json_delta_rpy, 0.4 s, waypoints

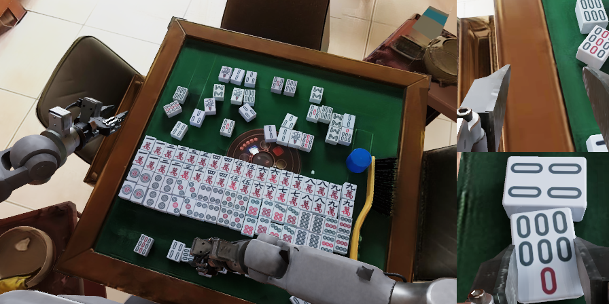R 232 -5 -1, -6 63 -78, 100 10 0, 34. L 549 300 131, 81 -14 -57, -17 -99 0, 44. Camera 148 -132 992, 38 10 -92, 26 -96 0

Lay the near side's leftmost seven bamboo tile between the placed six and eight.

{"right": {"position": {"x": 0.9, "y": 0.1, "z": 24.3}, "rotation": {"roll": 0.0, "pitch": -0.1, "yaw": 0.0}, "grip": 0.25}, "left": {"position": {"x": 0.1, "y": 0.2, "z": 0.2}, "rotation": {"roll": 0.0, "pitch": -0.1, "yaw": 0.1}}}
